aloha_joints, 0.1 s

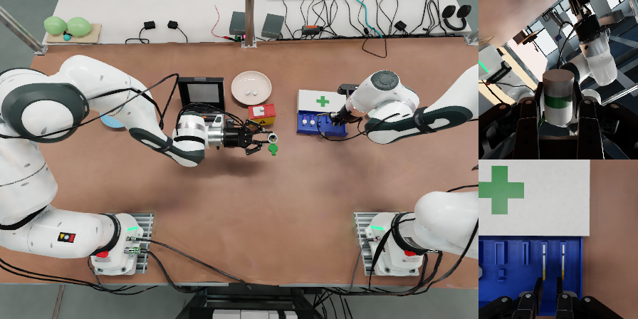R joints -27 17 39 -144 -48 160 61, 458 -391 57, 15 -4 -99, -12 -99 2, 19. L joints -8 38 -37 -127 -123 119 30, 336 -63 184, -1 -100 0, 82 -1 58, 34. Camera -11 32 940, 33 2 -95, -1 -100 -3
[-0.132, 0.664, -0.638, -2.210, -2.147, 2.077, 0.518, 0.38, -0.470, 0.305, 0.674, -2.519, -0.836, 2.790, 1.065, 0.22]

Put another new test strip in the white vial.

[-0.132, 0.664, -0.638, -2.210, -2.147, 2.077, 0.518, 0.00, -0.408, 0.407, 0.589, -2.466, -0.936, 2.824, 1.138, 0.22]
